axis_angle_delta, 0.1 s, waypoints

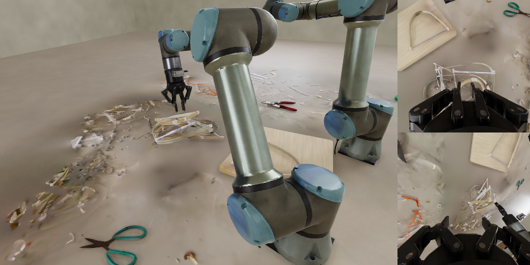R 637 -282 313, 29 50 -82, -35 85 39, 87. L 649 133 156, -27 8 -96, 42 91 -4, 28. Camera -107 822 594, 60 -64 -48, -73 -68 0

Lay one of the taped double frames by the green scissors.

right position: -0.1 0.0 -0.1; rotation: 0.66 0.10 0.74 0.1
left position: 9.4 3.7 -1.8; rotation: 0.31 0.91 -0.26 4.2; gripper: 2.8
